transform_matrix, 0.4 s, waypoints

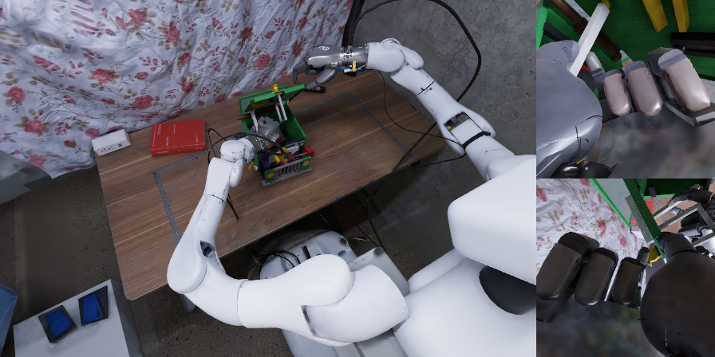R 630 -82 357, 20 45 -87, -81 -42 -41, 18, tips -60 -148 230, -60 -176 228, -25 -142 141, -5 -144 132, 11 -151 128. L 659 73 199, 97 -2 -25, 0 -99 10, 9, tips -65 154 212, -67 175 217, -35 149 126, -22 154 116, -3 163 109. Camera 30 341 963, 46 -23 -86, -45 -89 0
right matrix: 0.552 -0.809 0.204 0.630 -0.785 -0.421 0.454 -0.082 -0.281 -0.411 -0.867 0.357; gripper: 0.018; thumb: -0.060 -0.148 0.230; index: -0.060 -0.176 0.228; middle: -0.025 -0.142 0.141; ring: -0.005 -0.144 0.132; little: 0.011 -0.151 0.128
left matrix: 0.255 0.004 0.967 0.659 0.101 -0.995 -0.022 0.073 0.962 0.104 -0.254 0.199; gripper: 0.009; thumb: -0.065 0.154 0.212; index: -0.067 0.175 0.217; middle: -0.035 0.149 0.126; ring: -0.022 0.154 0.116; little: -0.003 0.163 0.109

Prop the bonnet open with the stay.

right gripper: 0.017; index: -0.060 -0.176 0.229
left matrix: 0.044 -0.020 0.999 0.644 0.131 -0.991 -0.025 0.073 0.990 0.132 -0.041 0.213; gripper: 0.003; index: -0.067 0.176 0.217
